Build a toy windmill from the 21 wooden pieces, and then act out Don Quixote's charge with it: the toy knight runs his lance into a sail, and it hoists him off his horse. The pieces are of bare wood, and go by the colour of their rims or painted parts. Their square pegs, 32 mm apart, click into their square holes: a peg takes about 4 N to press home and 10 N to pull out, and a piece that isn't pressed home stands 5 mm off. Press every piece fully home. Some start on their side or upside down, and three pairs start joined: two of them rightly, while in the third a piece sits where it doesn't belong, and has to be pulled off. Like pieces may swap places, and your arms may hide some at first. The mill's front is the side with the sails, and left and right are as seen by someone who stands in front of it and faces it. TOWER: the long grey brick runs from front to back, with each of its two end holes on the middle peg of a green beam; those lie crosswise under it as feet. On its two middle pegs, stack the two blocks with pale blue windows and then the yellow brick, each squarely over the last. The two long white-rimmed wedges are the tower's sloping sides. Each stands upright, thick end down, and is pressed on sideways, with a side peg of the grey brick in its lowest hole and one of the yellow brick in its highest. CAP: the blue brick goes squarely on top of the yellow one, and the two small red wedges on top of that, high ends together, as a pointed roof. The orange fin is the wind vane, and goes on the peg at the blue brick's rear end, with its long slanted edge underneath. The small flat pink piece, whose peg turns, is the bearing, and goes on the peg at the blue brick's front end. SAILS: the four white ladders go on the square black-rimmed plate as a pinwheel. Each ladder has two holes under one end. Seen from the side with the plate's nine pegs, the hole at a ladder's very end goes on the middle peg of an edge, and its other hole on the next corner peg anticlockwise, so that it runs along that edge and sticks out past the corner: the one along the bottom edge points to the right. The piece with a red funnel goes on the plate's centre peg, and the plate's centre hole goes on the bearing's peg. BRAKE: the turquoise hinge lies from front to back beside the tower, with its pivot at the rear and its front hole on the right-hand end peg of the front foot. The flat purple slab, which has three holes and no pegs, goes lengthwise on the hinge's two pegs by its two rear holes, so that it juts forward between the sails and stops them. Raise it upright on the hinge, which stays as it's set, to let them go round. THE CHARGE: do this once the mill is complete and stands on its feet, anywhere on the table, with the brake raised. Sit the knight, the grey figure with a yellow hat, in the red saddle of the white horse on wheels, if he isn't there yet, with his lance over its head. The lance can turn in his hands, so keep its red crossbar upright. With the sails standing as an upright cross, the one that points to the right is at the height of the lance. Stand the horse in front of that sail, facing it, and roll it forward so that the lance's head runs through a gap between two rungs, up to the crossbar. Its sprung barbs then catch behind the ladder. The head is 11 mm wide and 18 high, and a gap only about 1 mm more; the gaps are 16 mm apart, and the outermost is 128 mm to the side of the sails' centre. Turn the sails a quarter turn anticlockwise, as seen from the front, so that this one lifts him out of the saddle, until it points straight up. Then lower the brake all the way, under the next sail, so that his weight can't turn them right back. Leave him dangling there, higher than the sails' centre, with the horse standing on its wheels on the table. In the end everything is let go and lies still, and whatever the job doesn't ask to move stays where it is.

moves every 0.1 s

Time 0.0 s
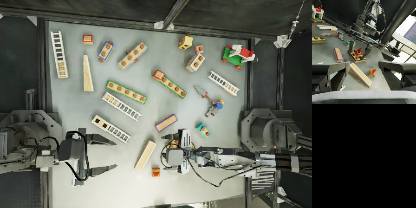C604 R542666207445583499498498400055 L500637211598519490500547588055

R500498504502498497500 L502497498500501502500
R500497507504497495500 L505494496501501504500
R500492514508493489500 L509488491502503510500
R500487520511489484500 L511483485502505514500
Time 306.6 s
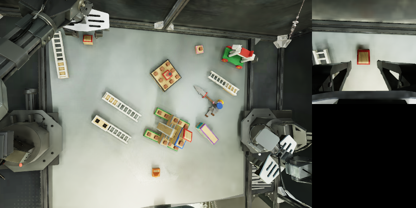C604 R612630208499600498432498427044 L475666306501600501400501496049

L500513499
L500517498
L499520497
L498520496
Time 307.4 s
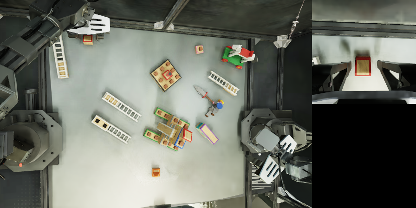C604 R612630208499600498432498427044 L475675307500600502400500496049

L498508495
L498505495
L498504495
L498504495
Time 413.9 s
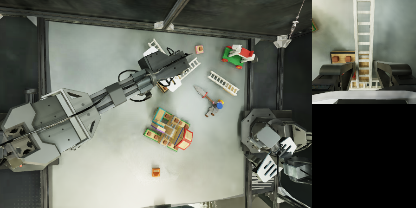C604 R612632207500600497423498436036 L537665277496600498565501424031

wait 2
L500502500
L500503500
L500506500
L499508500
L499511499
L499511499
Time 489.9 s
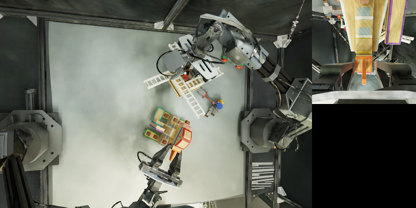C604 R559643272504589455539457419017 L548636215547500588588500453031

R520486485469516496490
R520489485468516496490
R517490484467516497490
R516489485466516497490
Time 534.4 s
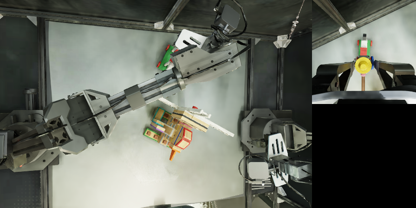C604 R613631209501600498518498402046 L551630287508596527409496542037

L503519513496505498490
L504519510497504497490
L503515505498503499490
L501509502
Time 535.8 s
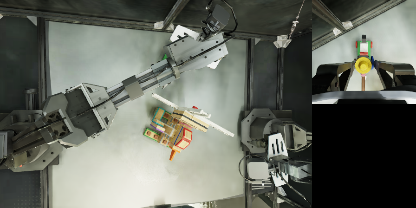C604 R613631209501600498518498402046 L552640291510597523411499546037

L500502499503500497490
L500502499504499497490
L501502498504499497490
L501501497503500497490
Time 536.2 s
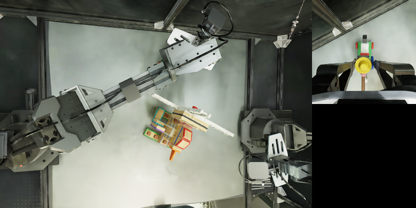C604 R613631209501600498518498402046 L551644291512596526411499546037

L501500496502500497490
L501498497502499498490
L501495498
L502494498
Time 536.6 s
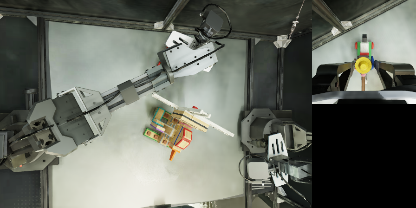C604 R613631209501600498518498402046 L551645291512596527411499546037

L501494498
L501493498
L501494499
L501497499
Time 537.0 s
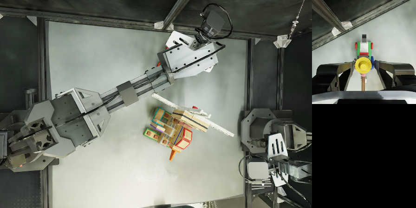C604 R613631209501600498518498402046 L551644290513595527411499546037

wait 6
L500501500
L500502501
L500504501
L501506501
L500508502
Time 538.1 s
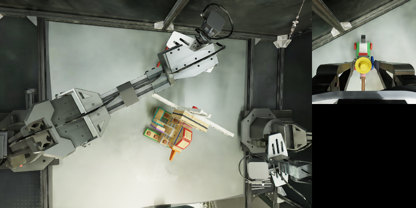C604 R613631209501600498518498402046 L552644291514595528411500546037

L500510503
L500511503
L500512504
L499512504
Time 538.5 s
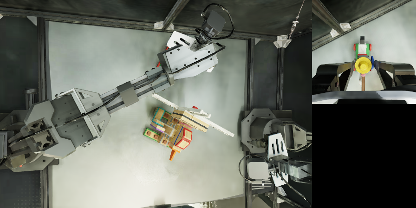C604 R613631209501600498518498402046 L553644291515595528411501546037

L499513504
L499515504
L498515504
L498514503
L497514503
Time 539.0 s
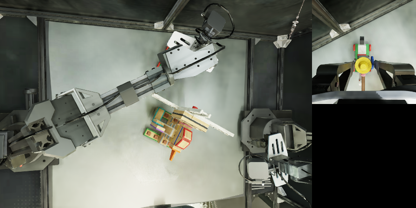C604 R613631209501600498518498402046 L553644291516595529411501546037

L497514503
L497514502
L498512502
L498512500
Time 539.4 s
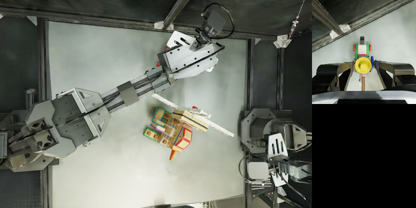C604 R613631209501600498518498402046 L553644292516594529411501546037

L498511500
L498511500
L497512499
L497512499
L498511500
L497510500
L497508498
L496506498
L496503497
L495500496
L496497496
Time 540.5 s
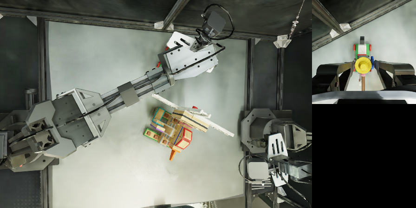C604 R613631209501600498518498402046 L553644291515595529411500546037

L497495498
L497496499
L498495501
L499496501
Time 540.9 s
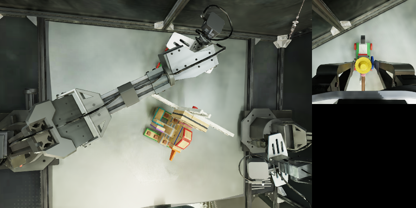C604 R613631209501600498518498402046 L552645290513595527411499546037

L499496501
L501495501
L500495501
L500496502
L501496501
L501496501
L501496501
L501496501
L500497501
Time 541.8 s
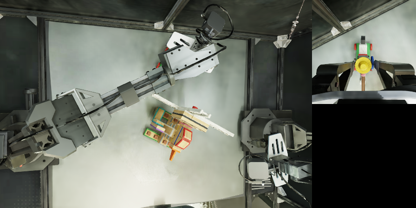C604 R613631209501600498518498402046 L552644290513595528411499546037

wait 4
L500500500
L500502500
L500503500
L500506500
L500508501
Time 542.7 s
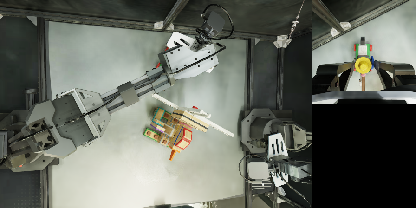C604 R613631209501600498518498402046 L552644290514595528411500546037

L500508502
L500510502
L500511502
L500512501
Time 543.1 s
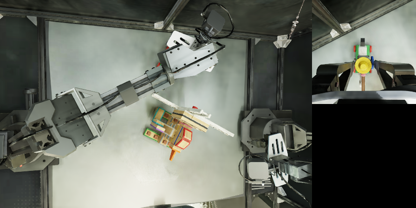C604 R613631209501600498518498402046 L553644291515595528411501546037

L500514501
L500513500
L499515500
L499514500
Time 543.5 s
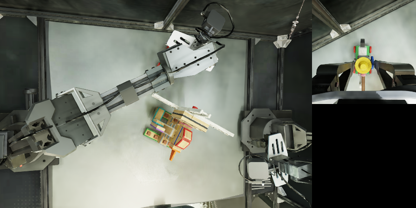C604 R613631209501600498518498402046 L553644292516595529411501546037

L499514500
L498514499
L498513499
L498513498
L498512499
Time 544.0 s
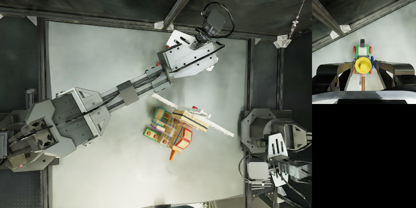C604 R613631209501600498518498402046 L553644292516594529411501546037

L498513498
L498513498
L498512498
L498513498
L497513498498500502490
L497511498
L497509497
L496507496498500503490
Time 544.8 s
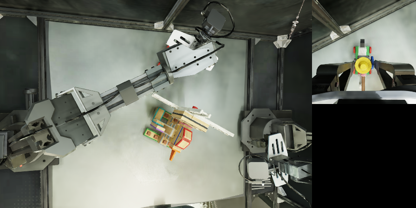C604 R613631209501600498518498402046 L553644292517594529411501546037

L496503495498500503490
L496501494498500503490
L496497495
L497497497
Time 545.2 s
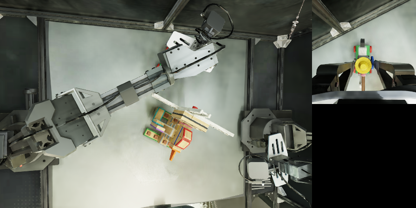C604 R613631209501600498518498402046 L552644290514595527411500546037

L498496498
L499496499
L499496500
L500496500
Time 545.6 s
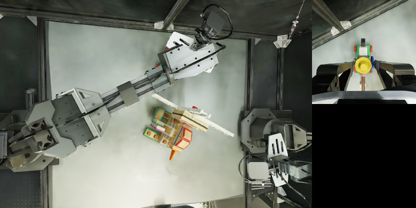C604 R613631209501600498518498402046 L552644290513595527411500546037

L500496500
L500496500
L500496500
L501496501
L501496501
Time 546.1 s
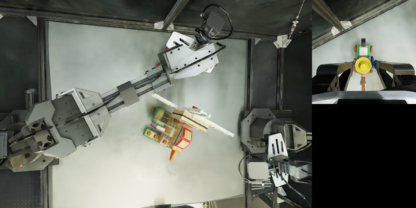C604 R613631209501600498518498402046 L552644290513595527411499546037

L501497500
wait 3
L500501501
L500502500
L500503500
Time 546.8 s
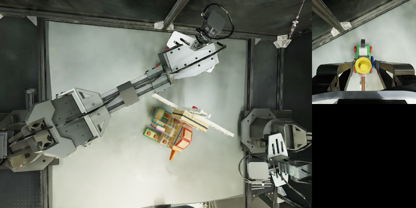C604 R613631209501600498518498402046 L552644290514595527411500546037

L500507500
L499509501
L500510501
L500510501
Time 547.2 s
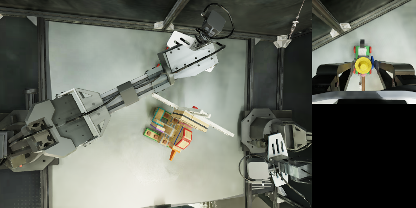C604 R613631209501600498518498402046 L553644291515595528411500546037

L499511502
L499513501
L499514501
L499514500
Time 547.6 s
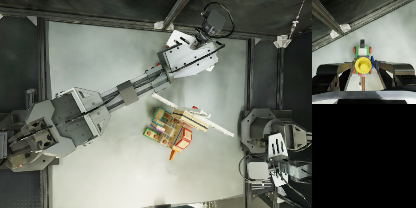C604 R613631209501600498518498402046 L553644292516595529411501546037

L499514500
L499514499
L498514499
L498514499
L498514498
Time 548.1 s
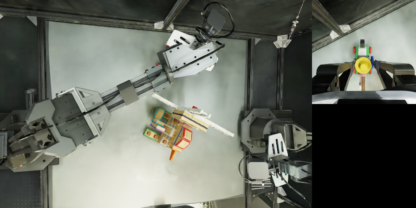C604 R613631209501600498518498402046 L553644292516594529411501546037

L498513498
L498512498
L497512498
L497513498
L498513498498500502518
L498512498499500502518
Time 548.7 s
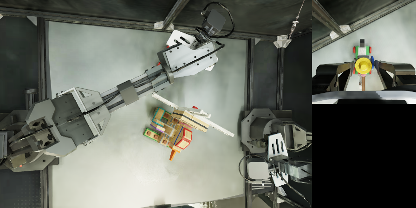C604 R613631209501600498518498402046 L553645292516595529411501546045

L497512498498500502515
L498505499
hold
hold
